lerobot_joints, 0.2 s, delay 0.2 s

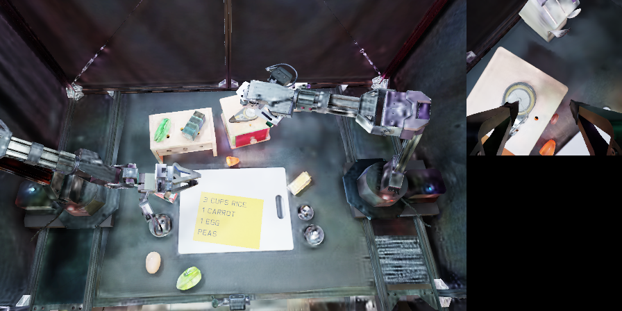R joints -21 16 -6 -21 85 118, 216 -99 170, 31 -21 -93, -70 -71 -7, 63. L joints -3 -18 69 -3 -39 93, -4 104 188, -2 -97 -22, -2 -22 97, 46. Camera -274 16 972, 40 -2 -92, -3 -100 1
{"right_j1.pos": -20.6, "right_j2.pos": 16.0, "right_j3.pos": -5.9, "right_j4.pos": -20.8, "right_j5.pos": 84.7, "right_j6.pos": 118.4, "right_grip.pos": 100, "left_j1.pos": -2.5, "left_j2.pos": -17.9, "left_j3.pos": 69.3, "left_j4.pos": -3.4, "left_j5.pos": -39.2, "left_j6.pos": 93.2, "left_grip.pos": 73}

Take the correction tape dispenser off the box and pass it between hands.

{"right_j1.pos": -24.3, "right_j2.pos": 22.5, "right_j3.pos": -16.5, "right_j4.pos": -17.8, "right_j5.pos": 92.5, "right_j6.pos": 124.9, "right_grip.pos": 100, "left_j1.pos": -4.4, "left_j2.pos": -18.7, "left_j3.pos": 68.9, "left_j4.pos": -4.6, "left_j5.pos": -39.8, "left_j6.pos": 93.4, "left_grip.pos": 72}
